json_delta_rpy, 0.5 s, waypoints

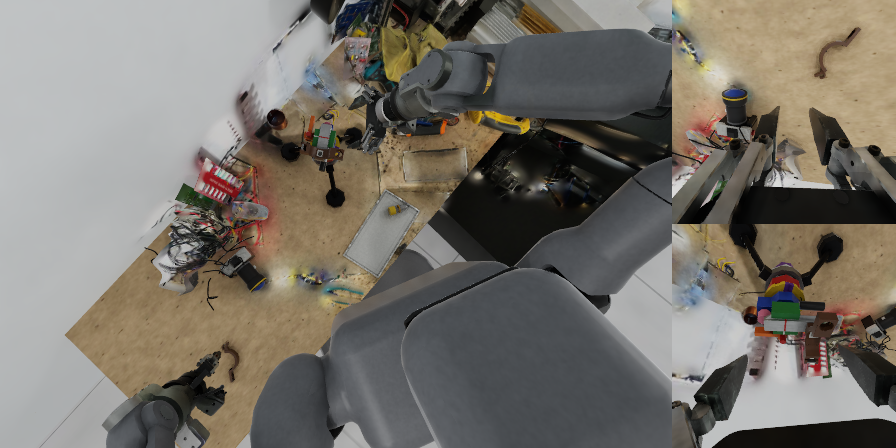R 447 -56 327, 27 46 -84, -91 42 -7, 88. L 80 451 219, 12 -10 -99, -37 92 -13, 30. Camera 172 95 1094, 11 -5 -99, -39 -92 0

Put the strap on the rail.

{"right": {"position": {"x": 0.2, "y": 0.1, "z": 0.3}}, "left": {"position": {"x": -37.2, "y": 21.6, "z": 13.5}, "rotation": {"roll": 5.5, "pitch": 6.8, "yaw": -5.5}, "grip": 0.35}}
